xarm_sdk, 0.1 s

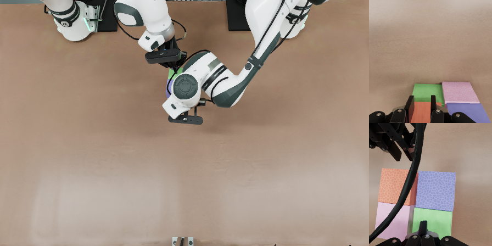R 322 -17 155, 21 21 -96, -1 -98 -21, 0. L 448 35 103, -28 2 -96, -11 -99 1, 26. Camera 860 28 1034, -33 -1 -94, 0 100 -1
right.set_servo_cartesian([321.8, -16.9, 155.1, -167.5, -12.0, -3.0])
right.set_gripper_position(0)
left.set_servo_cartesian([447.7, 34.7, 102.5, 179.4, 16.3, -6.2])
left.set_gripper_position(244)

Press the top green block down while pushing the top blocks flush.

right.set_servo_cartesian([322.2, -14.9, 138.8, -167.5, -12.0, -3.0])
left.set_gripper_position(252)
